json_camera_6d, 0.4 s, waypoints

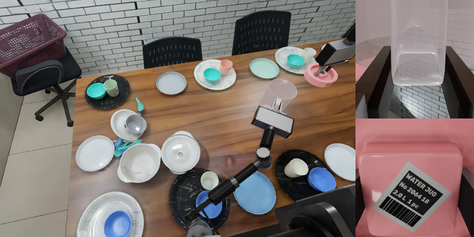R 662 -211 880, 0 52 85, 96 -25 15, 41. L 464 -71 886, 47 -71 53, -88 -40 25, 21. Camera 941, 0 -53 -85
{"right": {"position": [0.662, -0.211, 0.880], "rotation": [-0.288, -0.816, 0.501, 0.958, -0.247, 0.148], "gripper": 0.041}, "left": {"position": [0.464, -0.071, 0.886], "rotation": [-0.036, 0.585, 0.810, -0.883, -0.399, 0.249], "gripper": 0.021}}

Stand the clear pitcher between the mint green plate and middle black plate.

{"right": {"position": [0.608, -0.181, 0.886], "rotation": [-0.295, -0.814, 0.501, 0.956, -0.250, 0.156], "gripper": 0.022}, "left": {"position": [0.529, -0.074, 0.897], "rotation": [-0.036, 0.581, 0.813, -0.824, -0.477, 0.304], "gripper": 0.000}}
